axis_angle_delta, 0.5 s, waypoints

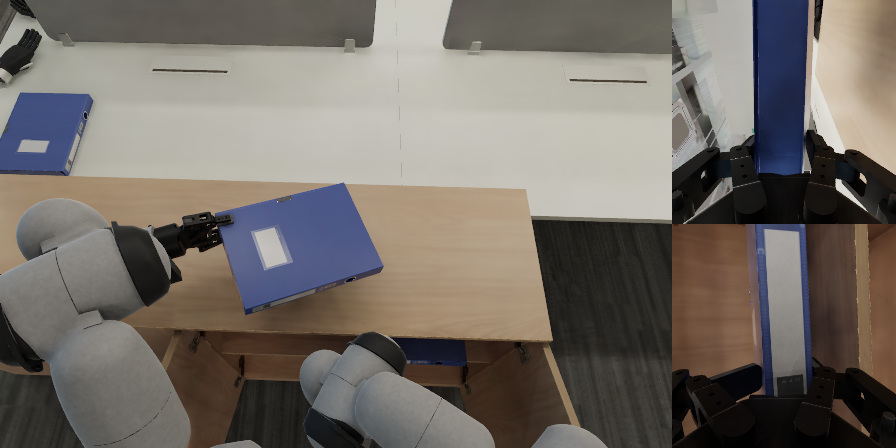R 366 -65 90, 90 -23 -36, -36 4 -93, 36. L 524 298 571, 35 -94 0, 0 0 -100, 40. Camera 51 40 1504, 46 2 -89, 3 -100 0

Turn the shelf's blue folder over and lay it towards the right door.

right position: 0.2 -0.2 -2.2; rotation: 0.71 0.43 0.56 1.8; gripper: 5.6
left position: 0.0 0.0 0.0; rotation: 0.99 -0.05 0.11 0.1; gripper: 0.0
